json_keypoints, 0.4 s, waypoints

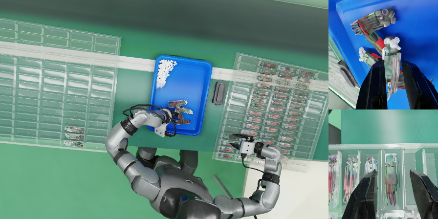R 223 -207 57, -15 62 -77, 98 21 -2, 37. L 230 87 36, 18 -55 -82, 2 83 -55, 19. Camera 341 302 991, -12 -17 -98, 39 -91 11
{"right": {"points": [240.5, -280.4, 150.0, 194.8, -212.7, 57.6, 250.9, -200.4, 56.7]}, "left": {"points": [208.6, 153.0, 133.8, 230.6, 103.8, 24.8, 229.8, 71.0, 46.6]}}

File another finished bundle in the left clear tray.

{"right": {"points": [240.5, -280.3, 149.8, 194.3, -212.6, 57.5, 251.0, -200.2, 56.5]}, "left": {"points": [207.3, 158.1, 158.9, 229.1, 100.9, 55.2, 228.7, 84.2, 66.3]}}
